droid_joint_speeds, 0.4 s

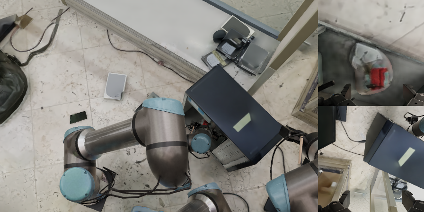R joints 45 -127 111 -94 -71 -41, 369 -334 619, 48 0 -88, 0 100 0, 87. L joints 25 -42 123 -187 -66 -55, 446 -109 59, 48 -6 -88, 12 99 0, 87. Camera 69 1 1436, 28 10 -96, 34 -94 0

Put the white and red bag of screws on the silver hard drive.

[0.00, 0.00, 0.00, 0.00, 0.00, 0.00, 0.01, -0.01, -0.01, 0.01, 0.02, 0.02, -0.06, 0.00]
